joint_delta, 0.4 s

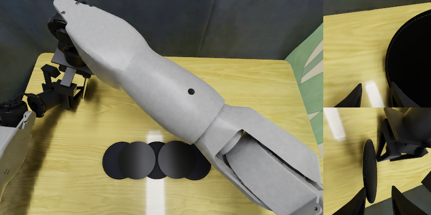R joints -42 -13 59 83 48 29 74, 570 146 121, 8 36 -93, 12 92 37, 33. L joints -6 15 -3 -95 6 33 23, 581 207 15, 72 -38 -58, -40 -91 10, 37. Camera 274 -106 547, 40 0 -92, 0 -100 0

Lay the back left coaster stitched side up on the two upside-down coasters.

R504513505492498498488499 L454504514461492457487501
